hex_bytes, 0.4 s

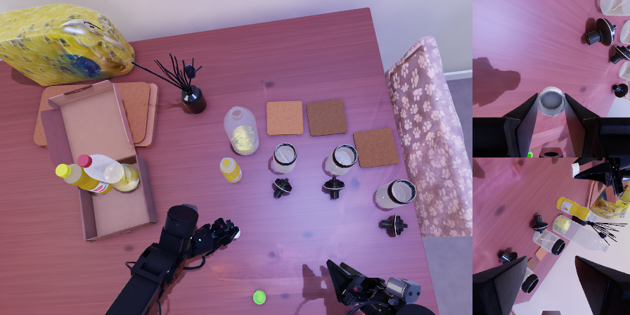R 126 670 -59, -56 53 63, -59 -79 14, 56. L -105 774 11, 60 77 22, 69 -63 34, 30. Camera 851, -12 96 25, 99 12 0

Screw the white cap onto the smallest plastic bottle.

8ED82091156C89A5565CB70785A7AE5A672B75EFFE
